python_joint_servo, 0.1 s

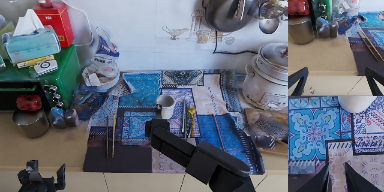R joints -56 14 70 -75 -59 -58 61, 575 -72 58, 45 2 -89, -5 -100 -4, 27. L joints -14 -17 16 123 24 -4 -44, 369 322 126, 94 -1 -35, 0 -100 2, 100. Camera -2 -21 872, 70 1 -71, 1 -100 1
right.servo_j([-0.985, 0.239, 1.225, -1.312, -1.037, -1.021, 1.057])
right.gripper.move(0.027)
left.servo_j([-0.240, -0.291, 0.287, 2.149, 0.417, -0.061, -0.760])
left.gripper.move(0.100)

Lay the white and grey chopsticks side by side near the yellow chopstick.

right.servo_j([-1.001, 0.326, 1.181, -1.238, -1.064, -0.940, 1.039])
right.gripper.move(0.028)
left.gripper.move(0.099)
